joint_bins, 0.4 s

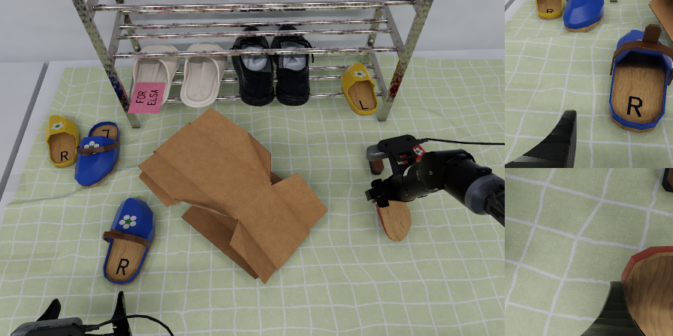R joints 7 101 -64 3 38 -8, 390 -246 70, 30 6 -95, 22 -98 1, 54. L joints -1 0 2 11 26 -10, 170 320 111, 91 9 -41, 9 -100 -3, 100. Camera 6 50 777, 54 -2 -84, -3 -100 0

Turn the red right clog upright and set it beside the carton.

139 113 151 124 83 99 32 128 128 128 128 128 128 255
